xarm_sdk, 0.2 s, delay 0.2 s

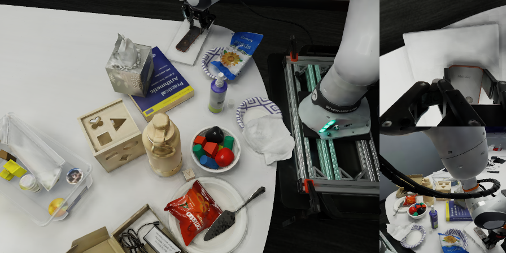R 417 -379 29, 5 -2 -100, -87 49 -5, 46. Camera 398 478 848, 2 -45 -89, -100 -5 0
arm.set_servo_cartesian([416.8, -378.6, 28.7, -177.0, 0.5, -119.6])
arm.set_gripper_position(435)

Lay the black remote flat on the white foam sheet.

arm.set_servo_cartesian([418.1, -380.8, 27.1, -176.7, 0.1, -119.3])
arm.set_gripper_position(49)
